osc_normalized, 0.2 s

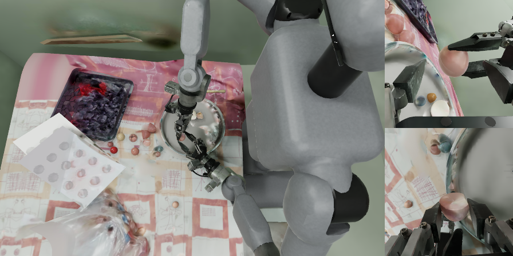R 308 -36 130, 17 45 -88, -40 -78 -48, 37. L 300 -29 127, 70 -71 -1, -35 -36 87, 74. Camera 261 208 1064, 0 -29 -96, -100 1 0

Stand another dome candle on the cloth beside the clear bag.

[0.000, 0.000, 0.000, 0.000, 0.000, 0.000, 1.00, 0.015, -0.003, 0.001, 0.001, 0.002, 0.004, -0.70]
